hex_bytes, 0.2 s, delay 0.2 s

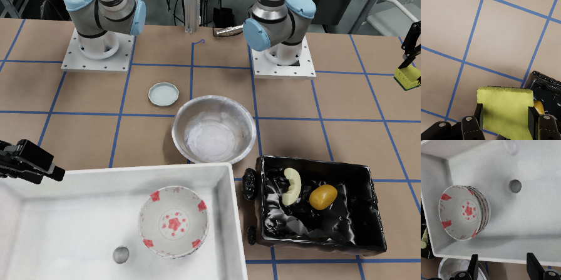R -262 467 185, 47 88 -3, -88 47 8, 55. L 484 431 439, 0 100 1, 36 1 -93, 47. Camera 798, 5 86 50, 100 -6 0

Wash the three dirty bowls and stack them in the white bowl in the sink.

8008008008008008005D2800800800800800800EB4
